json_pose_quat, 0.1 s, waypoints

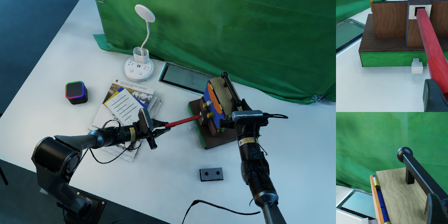R 456 -101 284, 91 38 -16, 39 -92 -2, 24. L 362 114 114, 59 -73 -35, -78 -62 -3, 17. Camera 31 -19 1020, 39 15 -91, 35 -94 0
{"right": {"position": [0.456, -0.101, 0.284], "rotation": [0.134, -0.749, -0.145, -0.633], "gripper": 0.024}, "left": {"position": [0.362, 0.114, 0.114], "rotation": [0.235, 0.736, -0.365, 0.520], "gripper": 0.017}}

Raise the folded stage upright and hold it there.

{"right": {"position": [0.456, -0.099, 0.282], "rotation": [0.133, -0.750, -0.140, -0.632], "gripper": 0.017}, "left": {"position": [0.364, 0.111, 0.112], "rotation": [0.235, 0.737, -0.365, 0.518], "gripper": 0.000}}
